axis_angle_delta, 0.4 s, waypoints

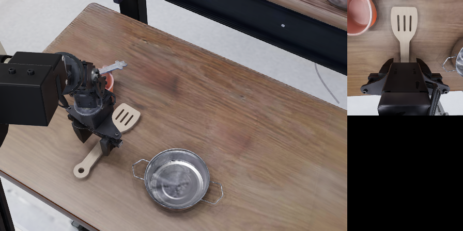R 250 132 32, -4 -3 -100, -1 -100 3, 41. Camera 30 -148 635, 45 28 -84, 53 -85 0

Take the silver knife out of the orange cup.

position: 4.6 9.5 6.5; rotation: 0.03 -0.10 -0.99 27.7; gripper: 4.2
